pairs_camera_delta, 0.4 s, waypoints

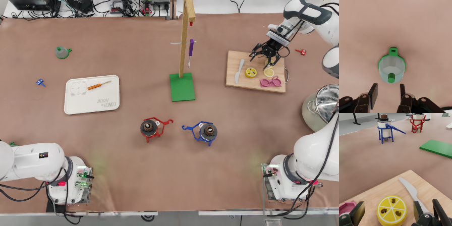R 487 -266 1126, -57 77 29, -73 -64 25, 78. L -827 143 950, 19 60 78, 84 -51 18, 36. Camera 1045, -1 -36 -93

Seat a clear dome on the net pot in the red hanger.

R: position x=+0 y=+0 z=+0 rotation rx=+0.0 ry=-0.1 rz=+0.0 grip=-1 | L: position x=+9 y=+20 z=+24 rotation rx=-0.1 ry=+1.6 rz=+4.2 grip=+1
